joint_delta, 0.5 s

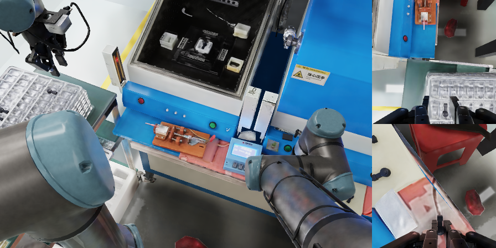R joints -68 -107 -121 -42 90 -31, 501 -198 17, 0 0 -100, -79 61 0, 13. L joints -46 -92 -94 -87 87 -49, 456 481 283, 0 -7 -100, -100 -5 0, 34. Camera 15 -50 937, 51 20 -84, 36 -93 0

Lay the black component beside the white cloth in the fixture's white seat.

R595558555385500513488 L434457417585440430500
